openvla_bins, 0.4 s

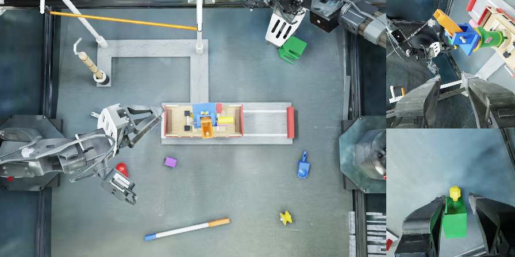R 230 -255 826, 0 7 100, 51 -86 5, 30. L -67 -26 585, 83 -31 46, -32 41 85, 25. Camera 857, -2 -8 -100

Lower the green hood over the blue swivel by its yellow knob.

128 129 136 129 128 129 135 128 128 128 128 128 128 113
